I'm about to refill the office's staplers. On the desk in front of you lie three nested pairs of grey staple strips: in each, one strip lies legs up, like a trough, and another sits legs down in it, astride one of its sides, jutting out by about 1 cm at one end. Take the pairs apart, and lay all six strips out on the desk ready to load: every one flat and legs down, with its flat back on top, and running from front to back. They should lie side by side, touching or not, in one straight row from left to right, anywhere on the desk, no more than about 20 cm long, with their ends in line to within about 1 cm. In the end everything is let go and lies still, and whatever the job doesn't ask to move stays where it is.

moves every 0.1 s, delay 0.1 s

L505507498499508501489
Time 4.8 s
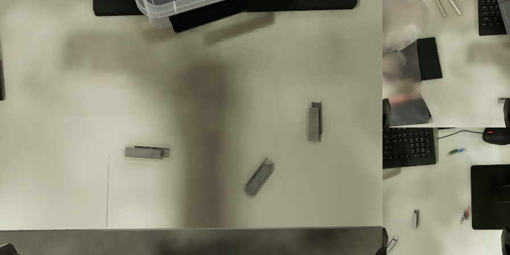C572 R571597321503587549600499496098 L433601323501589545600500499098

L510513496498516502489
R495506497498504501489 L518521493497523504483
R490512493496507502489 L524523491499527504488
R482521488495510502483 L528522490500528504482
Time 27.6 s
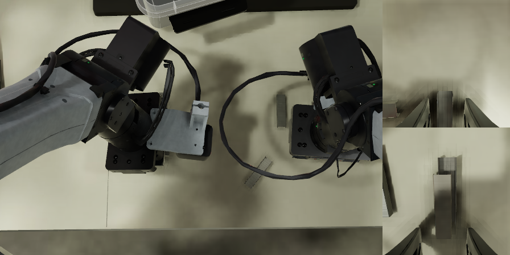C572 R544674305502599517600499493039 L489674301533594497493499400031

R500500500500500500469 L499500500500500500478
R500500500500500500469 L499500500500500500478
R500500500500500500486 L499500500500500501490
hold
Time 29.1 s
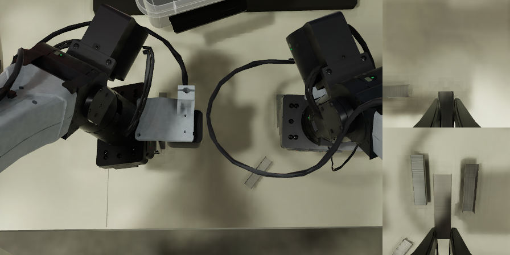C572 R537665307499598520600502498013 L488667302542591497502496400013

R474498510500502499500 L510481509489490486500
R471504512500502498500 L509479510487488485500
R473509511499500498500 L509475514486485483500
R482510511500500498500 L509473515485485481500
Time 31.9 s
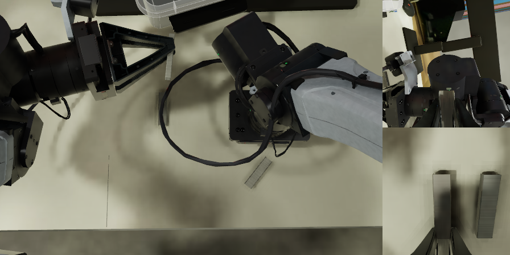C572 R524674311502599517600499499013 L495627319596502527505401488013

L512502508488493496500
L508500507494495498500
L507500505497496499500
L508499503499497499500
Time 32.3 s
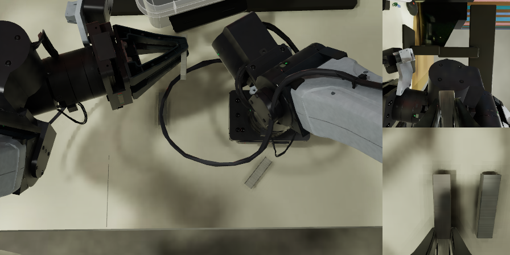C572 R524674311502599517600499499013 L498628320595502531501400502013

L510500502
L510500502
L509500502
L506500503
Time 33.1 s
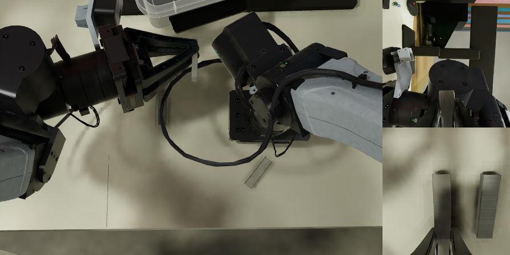C572 R524674311502599517600499499013 L501628320595502532501400503013

L503498503
L502498502
L501498502
L501498502
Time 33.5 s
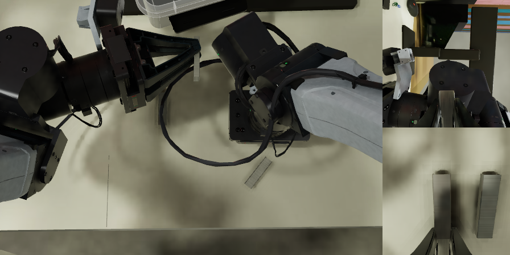C572 R524674311502599517600499499013 L501628320594502533501400503013

L501498501
hold
L501498501
hold
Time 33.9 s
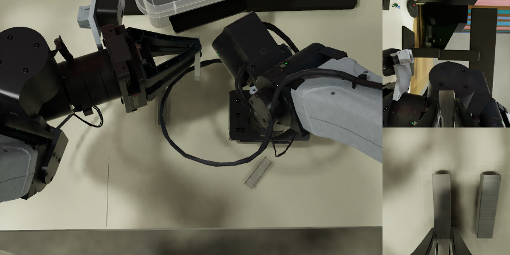C572 R524674311502599517600499499013 L501628320594502533501400503013

hold
hold
hold
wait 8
R500500500500500500514
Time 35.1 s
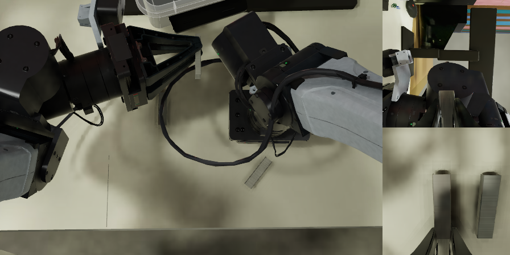C572 R524674311501599517600499499013 L502628320594502533501400503013

R500500500500500500513
R500500500500500500508
hold
hold
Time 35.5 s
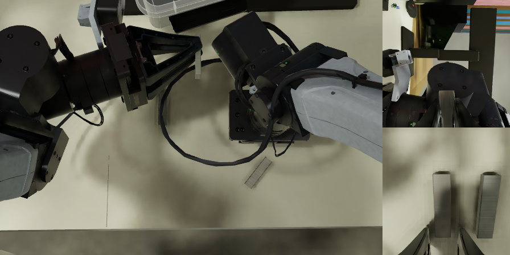C572 R524674311501599517600499499026 L502628320594502533501400503013

hold
R498494502502500502500
R497487504505500503500
R496481506507500505500
R495476508509500506500
R496474506507501512500
R499475504504502518500
R498475501502502523500
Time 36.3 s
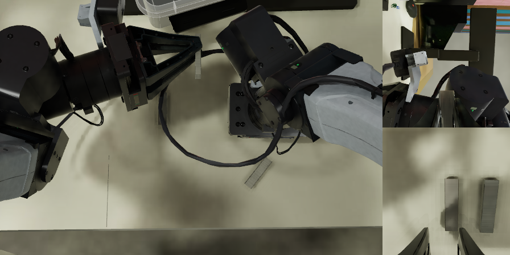C572 R522668313494597523600507499026 L502628320594502533501400503013

R498479496500500524500
R495482491499498525505
R494482491499497526505
R493479492500498527508
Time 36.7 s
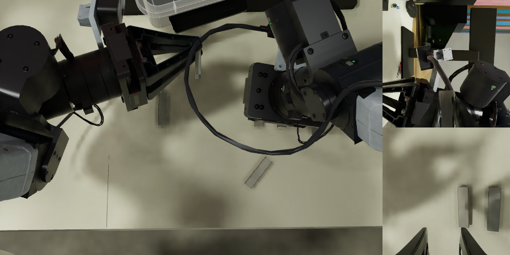C572 R522659316472592527595531495029 L502628320594502533501400503013

R493478492500498527506
R492478491500497527508
R491478491500497527506
R490477490500497528508
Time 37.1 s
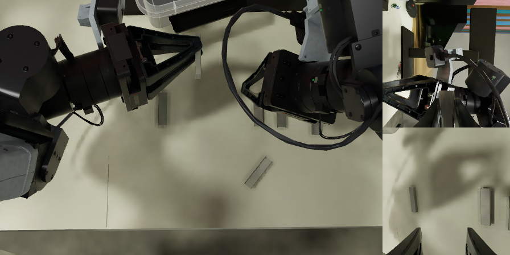C572 R520652317449581530583555494040 L502628320594502533501400503013

R490476490500498528506
R490475490500498529508
R490476489499499529506
R490476488498499529500
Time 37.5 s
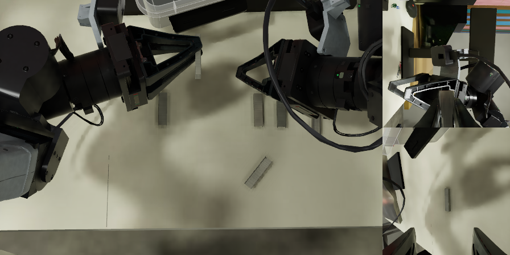C572 R518644318429562534566575498050 L502628320594502533501400503013

R490476487496499529500
R490477487495499529500
R490478486494499529500
R490481485492499529500
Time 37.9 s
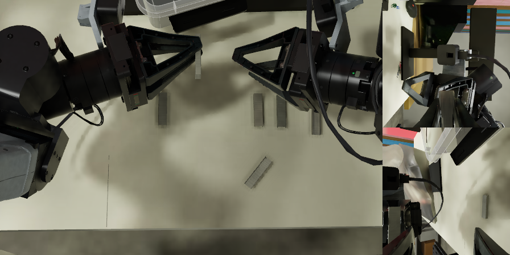C572 R514635320415537537542591504052 L502628320594502533501400503013

R490483484490499528500
R488491483486499528500
R485499483483498526500
R489513485477498518500
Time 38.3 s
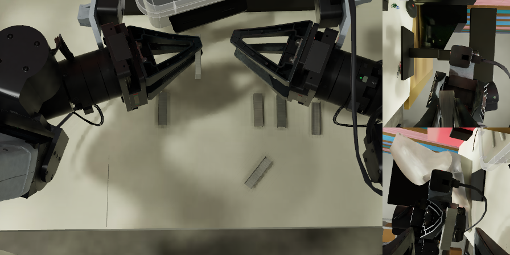C572 R511623319408505539513597518052 L502628320594502533501400503013

R490519489476499510500
R491514492484501505500
R491510494491502502500
R496510496493503500500
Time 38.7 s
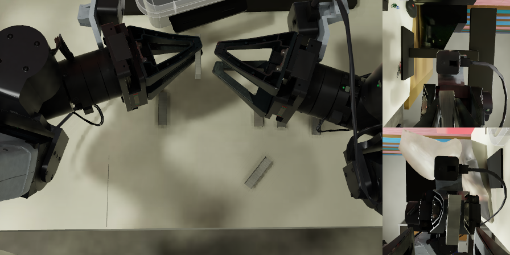C572 R506625315406499534500600503052 L502628320594502533501400503013

R498510497495503500500
R497509497497503500500
R495508495497503500500
R496510496497503499500
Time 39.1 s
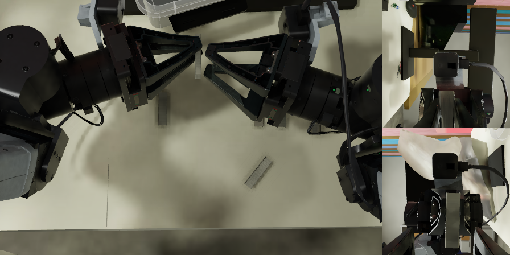C572 R503625315406500534500600501052 L502628320594502533501400503013

R497510496497503499500
R499510497497503499500
R501510498497503499500
R503510498497503499500
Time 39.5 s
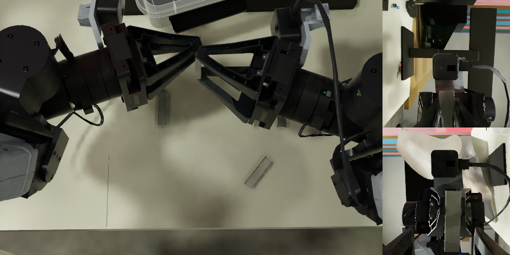C572 R501625314406500535500600501052 L502628320594502533501400503013

R503510498497502499500
R503510497497502499500
R503510497497502499500
R502507498
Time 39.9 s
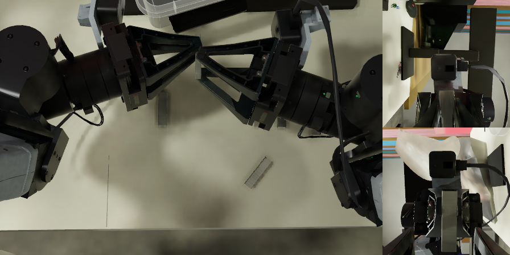C572 R501627314407500536500600499052 L502628320594502533501400503013

R501503499
hold
hold
hold
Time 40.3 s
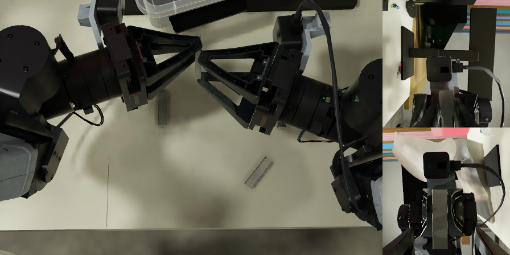C572 R502628314407501537501600498052 L502628320594502533501400503013

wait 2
R499498499
R499497500
R498496500
R497495501
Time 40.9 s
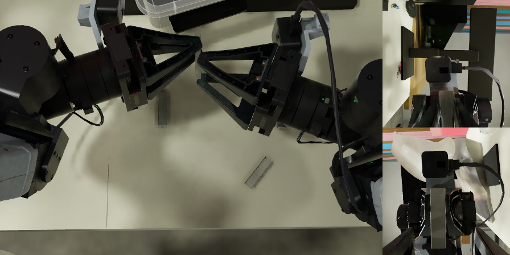C572 R502628314407502537501600497052 L502628320594502533501400503013

R498495502
R499495502
R500494503
R499494502
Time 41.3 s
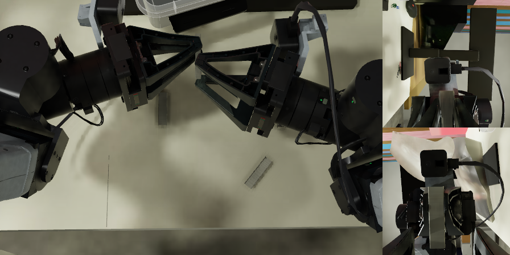C572 R501629313407502537501600496052 L502628320594502533501400503013

R499494502
R499494502
R500495502
R500495502
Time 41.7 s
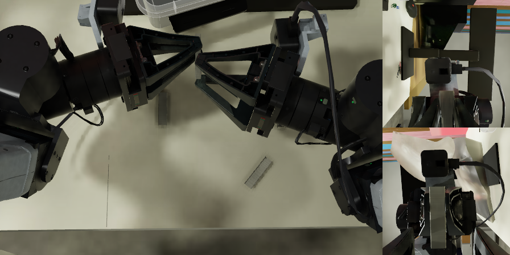C572 R501628313407502537501600497052 L502628320594502533501400503013

R499496502
R500497502
hold
hold
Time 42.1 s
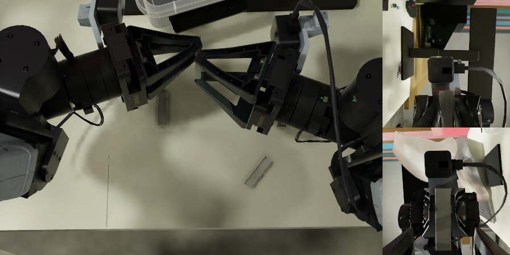C572 R501627314407501537501600498052 L502628320594502533501400503013

hold
hold
R500500500500500500460
R500501500500500500460
R500500500500500500478
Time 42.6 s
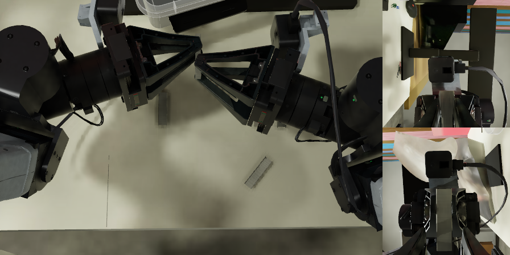C572 R501627314407501537501600498023 L502628320594501533501400502013

R500500500500500500495
hold
hold
R500500500500499500505 L499501499500500500524
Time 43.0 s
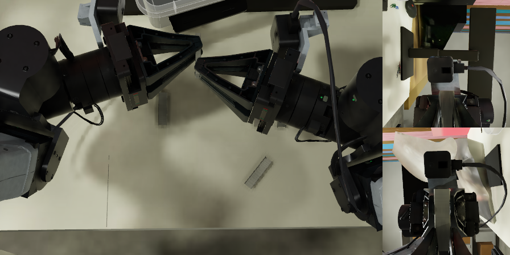C572 R501627314407501537501600498013 L502628320594501533501400502013

L499501499499500500524
L499501499499500500513
hold
hold
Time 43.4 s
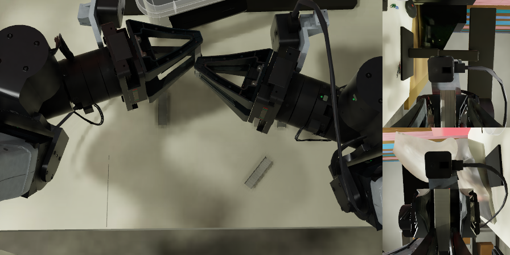C572 R501627314407501537501600498013 L502628320594501533501400502036

hold
R506501500 L493501500
R512501500 L487501500
R517505500500500492500 L476504497500500508500
R519510498500500483500 L467508493500500517500
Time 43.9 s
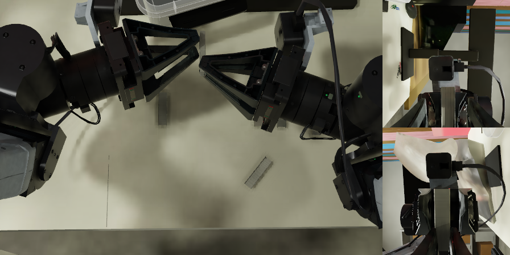C572 R503628315407504537502600495013 L499629321594504534502400506036

R517506496507498479500 L465501489508503521500
R514500499516496478500 L467490491520506523500
R511507501517496476500 L468493493523507524500
R510513502516496474500 L468498494524508525500
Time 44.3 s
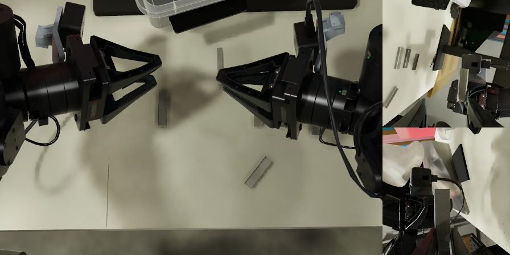C572 R508635313410528533524596484013 L488637316590531531525406524036

R510515506515498473500 L467502496523508526495
R509517508515498473500 L466506497522507528495
R508520507512498472500 L464509498520506530500
R508526506509499471500 L463512498517505531500
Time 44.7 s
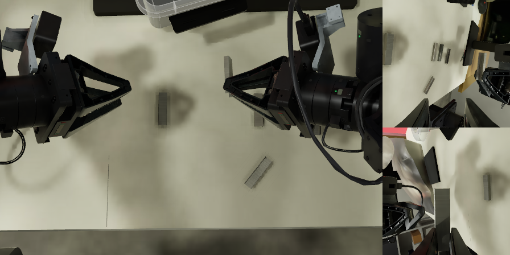C572 R511640313418548533548587492013 L478641310582550528548414515032

R509528506507500470500 L463513498515505531500
R510528506506500470500 L462514498512504531500
R510528506505501470500 L468510500509503531500
R511528507504501470500 L474506502507502532500
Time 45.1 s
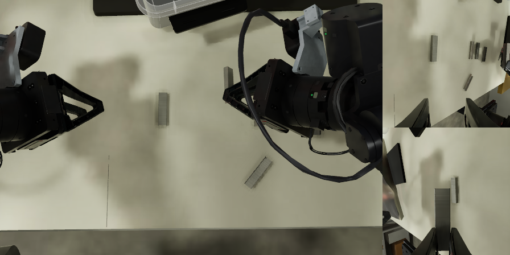C572 R511647313434568532571571497013 L468646307566569529571430506032

R511529506503502470500 L482502504506501523500
R512529506503502470500 L488500504504500514500
R513528505503502470500 L491499504502499507500
R514527505504502469500 L495497503502500504500
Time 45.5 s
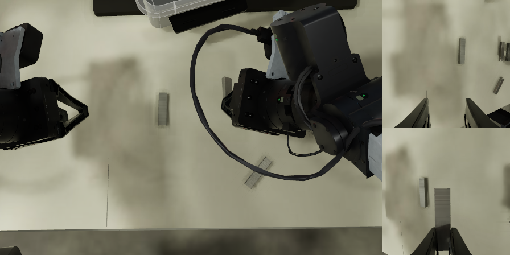C572 R512656313454583531587549499013 L463648307551580531584446502032

R514528505503502469500 L498495503502500503500
R514529505503502469500 L499495503
R515529504502503468500 L499495503
R515528503502503468500 L499497502
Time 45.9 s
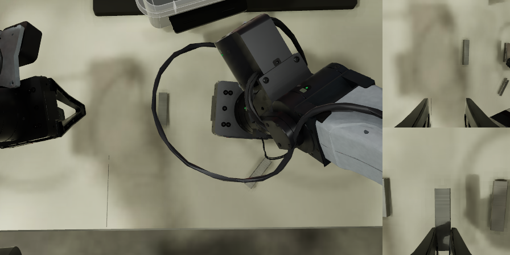C572 R513665313479593530598521502013 L462648307549581532586448502032

R516525501502504477500 L500498500
R518523499503504485500
R516516498502504491507
R515516494501503493500
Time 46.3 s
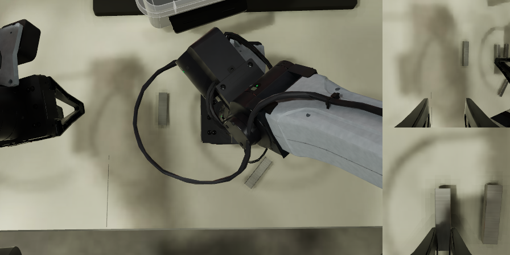C572 R514672313498595531600502502013 L462647308548581533586449501032

R514516492499502493500
R514515491499502494500
R513514490498502494500
R513513489497502495500
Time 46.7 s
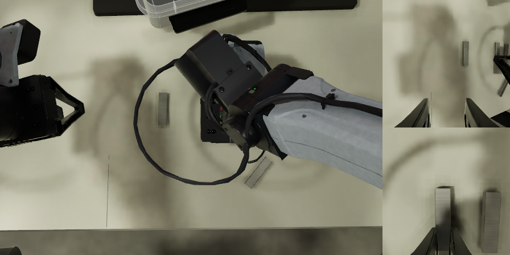C572 R514673315499594533600500501013 L462647308548581533586449501032

R513512489497502495500
R513513489497502495500
R513512489497502495514
R513512489497502495514
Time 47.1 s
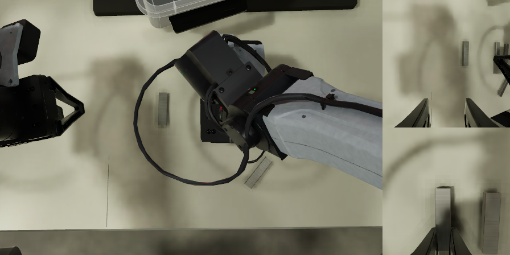C572 R514673315499594533600500501016 L462647308548581533586449501032

R512512489497502495508
R511510491497501496500
R511510491497501495500
R510510491497501496500
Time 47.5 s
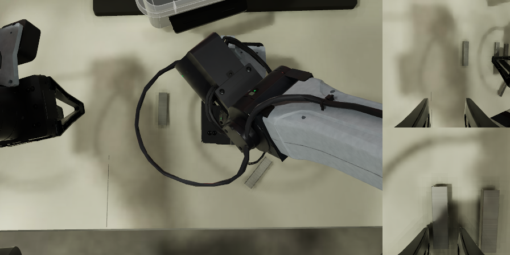C572 R515674314500594533600500500026 L462647308548581533586449501032

R509504493499501497500
R507499494501501499500
R506493496503501500500
R504487498504501502500
R502475498504508502500
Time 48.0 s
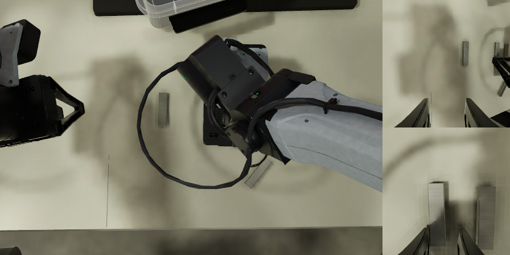C572 R516674314500594534600500500026 L462647308548581533586449501032

R502463496504515502500
R503463491505521503500
R503465491508525505500
R509476485507527504505
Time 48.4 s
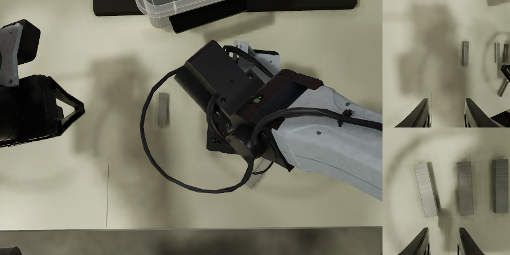C572 R518668308506595531599497488026 L462647308548581533586449501032

R512483482505529503505
R514492480505529502507
R515498480504528502505
R512499486504522502500
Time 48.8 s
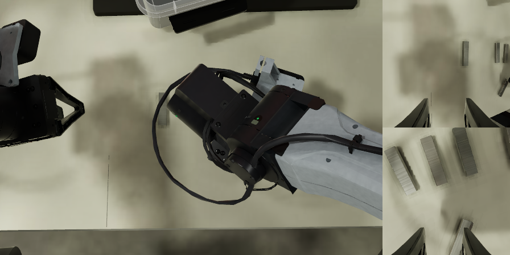C572 R521665301514594530593497464034 L462647307548581533586449501032

R511504490504522501505
R508507493503522500505
R508508494502518499500
R508510496502512498500
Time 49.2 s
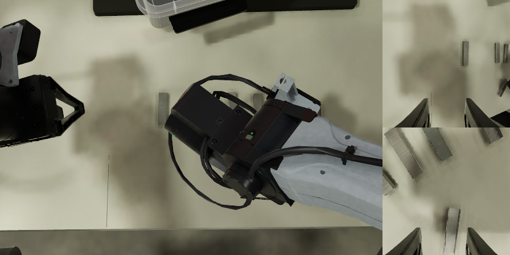C572 R523667297519594527584499445039 L462647307548581533586449501032

R507510498502506499500
R506510499501503498500
R504507501
R504506501
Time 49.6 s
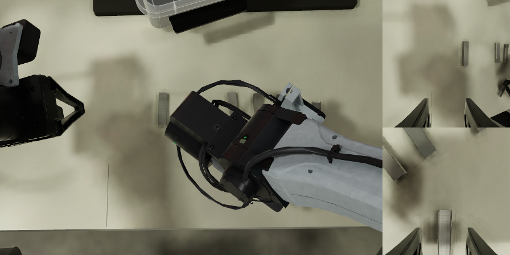C572 R525670296522594525580498440039 L462647307548581533586449501032

R504507501
R505507500
R505506500
R504505500
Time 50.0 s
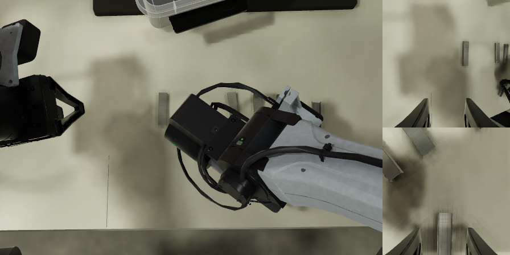C572 R525673296522594525580498440039 L462647307548581533586449501032

R504503501
R504502501
R504501501
R504501501
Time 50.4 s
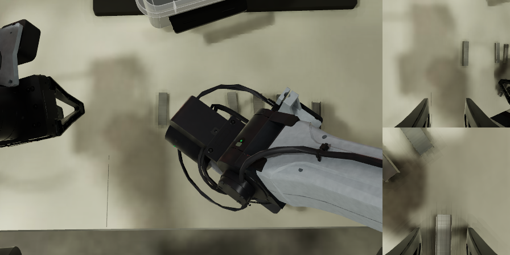C572 R525673296522594525580498440039 L462647307548581533586449501032

R504500501
R504500501
R503500501
R503500501
R502500500
hold
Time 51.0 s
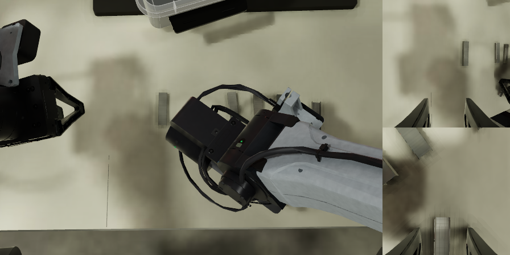C572 R525674296523594526579498439039 L462647307548581533586449501032

hold
hold
hold
R500500500500500500469 L508495502500500491500
R500500500500500500469 L516491504500500483500
